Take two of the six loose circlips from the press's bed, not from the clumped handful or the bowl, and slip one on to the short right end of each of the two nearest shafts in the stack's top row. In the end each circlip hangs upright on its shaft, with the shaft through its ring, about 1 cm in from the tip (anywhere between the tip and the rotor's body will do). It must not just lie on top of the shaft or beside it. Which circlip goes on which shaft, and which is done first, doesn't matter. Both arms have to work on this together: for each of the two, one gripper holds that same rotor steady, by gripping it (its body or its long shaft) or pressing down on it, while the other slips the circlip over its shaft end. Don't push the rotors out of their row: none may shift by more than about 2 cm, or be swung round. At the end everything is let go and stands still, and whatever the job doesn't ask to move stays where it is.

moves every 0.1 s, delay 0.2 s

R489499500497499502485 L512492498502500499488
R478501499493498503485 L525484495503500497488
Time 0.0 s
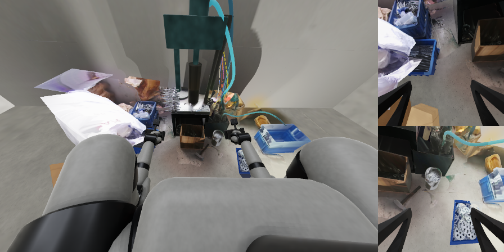C546 R585653388516565574597476500089e572601272 L437657386485567573598522500089e451602270

R471497502493496504492 L531481494503501496493
R470494505494496505487 L533485492503501495488
R473496503493497505486 L530485491503500496488e521510487
R472498502493497505492 L531485492503500496494e524510488
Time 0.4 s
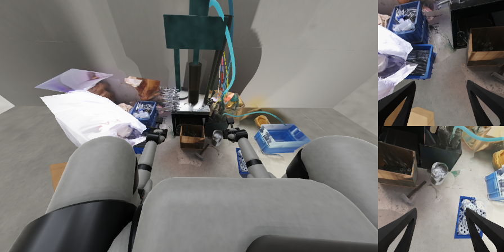C546 R577653388512572568598479505070e571600274 L446650386488564576598519500074e454604267

R471498502493497505486 L533484493503500495489
R471499501492497505486e488496513 L532483493503500496489
R472501500492497505493 L528482493503500497494
R472500501493497504487 L529483493503500496488
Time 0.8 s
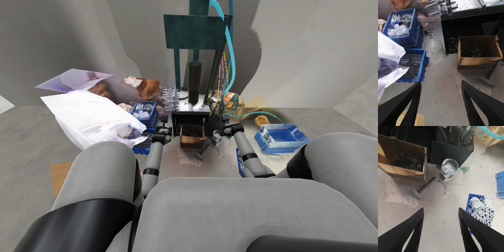C546 R567651389505579562598485511048e568598279 L458643384492561579599513500057e460607263

R473500500492497504486 L528482493503499496488e527505491
R472499500492497504492 L529483493503499497494e531505491
R472498501492497505500 L531482493503500495500
R471499501492496505500 L529483493502500495500
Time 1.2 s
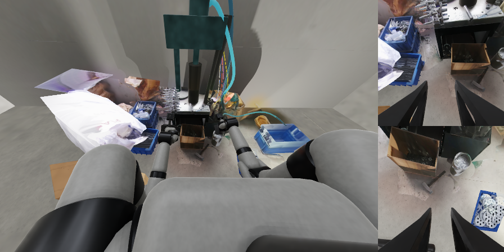C546 R556650389499585553598492516029e564596285 L470634382494557582600510500041e467608261

R473500501493497505500 L524483494502500497500
R482500500496498503500 L515490496e521501494
R492501499e498497504 L503497497e512501495
R498504498 L508498495501499497500
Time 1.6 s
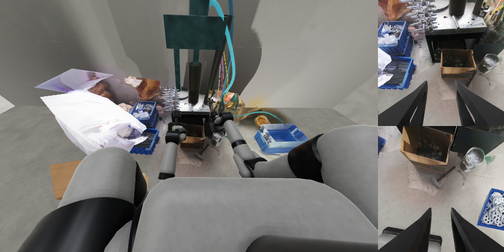C546 R546649390493589545598498520029e560592291 L481627381499553585600505499041e474609259

R500505497e500500500 L506497496e497501497
R501504498 L509495496
R502504498 L508493497501500500500
R502504498 L511491497
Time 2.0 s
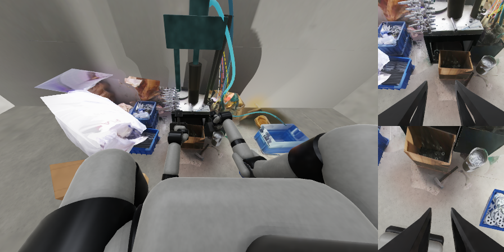C546 R544648390491589544598499521029e560591291 L484626380499553585600502500041e477609258

R501503498e501500500 L504495498e499500499
R501502499 L503497498500499499500
R501502499 L504496498
R502501499 L506495498501500499500
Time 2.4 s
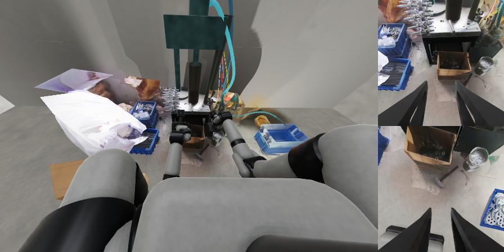C546 R544649390491589544598500521029e560591291 L487624379500552586600502499041e477609258

L506495498
Re501499501 L503496498e498500499
L503495498501499499500
L503495499
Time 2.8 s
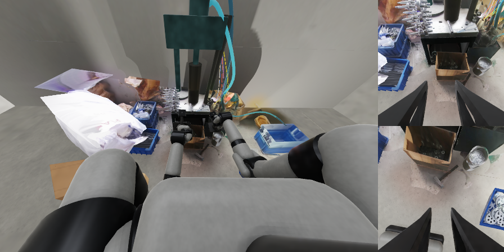C546 R545649389491590543598500521029e560591291 L489623379500551586600501499041e477609258

L503497499
L500498499
hold
hold
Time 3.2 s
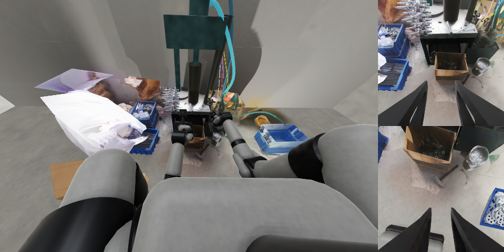C546 R544650389491590543598500521029e560591291 L491622379500551586600501499041e477608258

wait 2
B504502500
B509504500
B514505500
B517506500
B518507500
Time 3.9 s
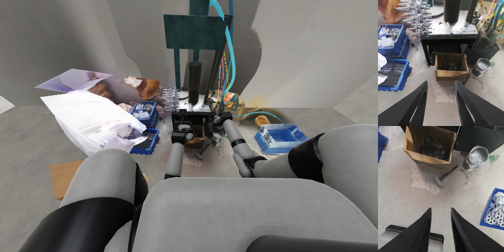C546 R545654385491590543598500521029e561596287 L491626374500551586600501500041e478613253

B518507500
B518507500
B518507500
B518507500
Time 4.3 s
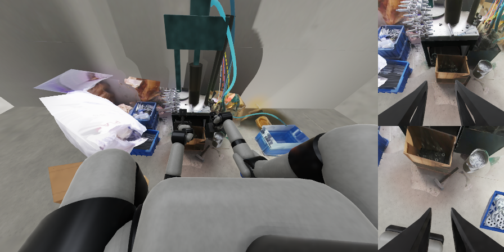C547 R549653388491590543598500521029e565595290 L494625377500551586600501500041e481612256

B518507500
B518507500
B518507500
B518507500
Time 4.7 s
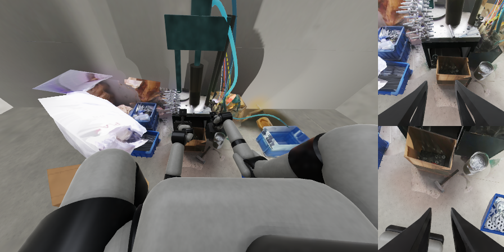C546 R548648387491590543598500522029e564590289 L494620376499551586600501500041e481607255

B518507500
B518507500
B518507500
B518507500
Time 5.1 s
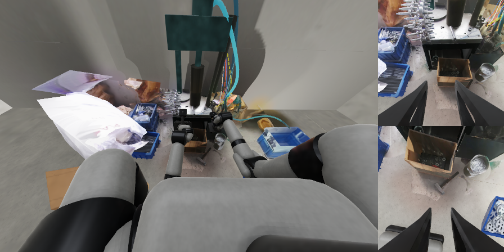C545 R548648393491590543598500521029e564590295 L494620382500551586600501499041e480607261

B518507500
B518507500
B518507500
B518507500
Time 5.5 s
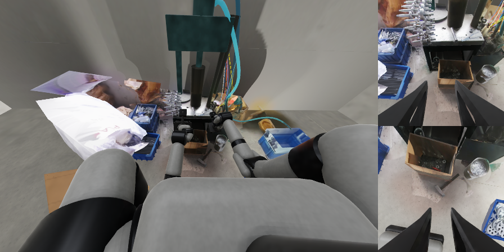C547 R547653385491590543598500521029e563595287 L493625374500551586600501499041e480612253

B518507500
B518507500
B518507500
B518507500
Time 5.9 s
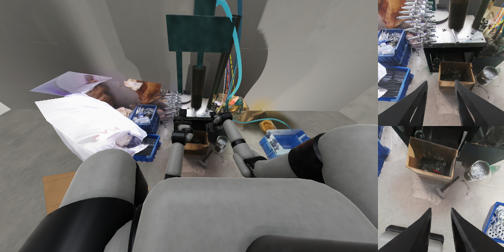C546 R545654383491590543598500521029e561596285 L491626372500551586600501500041e478613251

B518507500
B518507500
B518507500
B518507500
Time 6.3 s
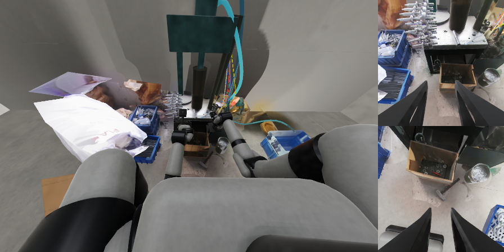C546 R549652388491590543598500521029e565594290 L495624377500551586600501500041e482611256

B518507500
B518507500
B518507500
B518507500
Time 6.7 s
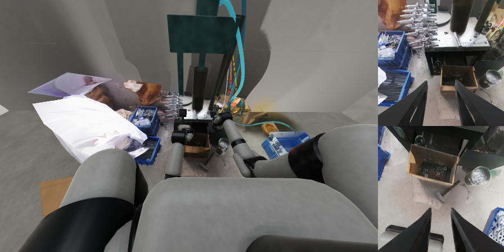C546 R550656385491590543598500521029e566598287 L496628374500551586600501499041e482615253

B518507500
B518507500
B518507500
B519507500
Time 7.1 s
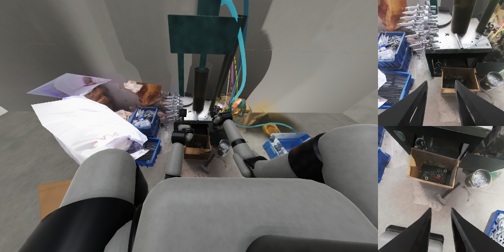C547 R549653386491590543598500521029e564595288 L494625375500551586600501500041e481612254

B519507500
B519507500
B518507500
B518507500
